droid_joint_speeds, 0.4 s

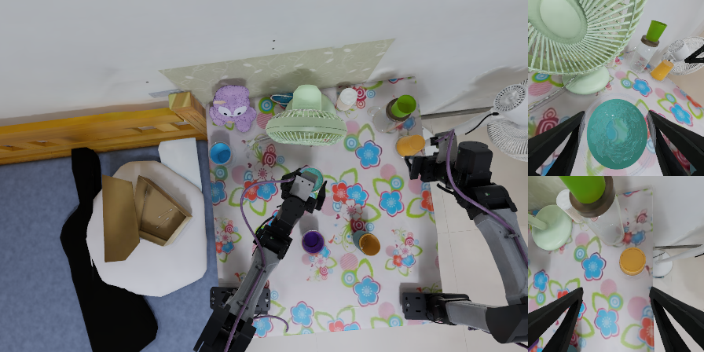R joints 6 104 80 -35 -10 4, 451 -234 149, 49 22 -84, 13 -98 -18, 84. L joints -29 91 45 18 4 -10, 390 87 153, 74 -47 -48, -44 -88 18, 81. Camera 329 162 1057, 7 7 -99, 1 -100 -7

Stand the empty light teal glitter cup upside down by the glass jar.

[0.03, -0.39, -0.56, 0.48, -0.42, 0.61, 0.06, -0.02, -0.07, -0.13, 0.25, 0.18, -0.68, 0.12]
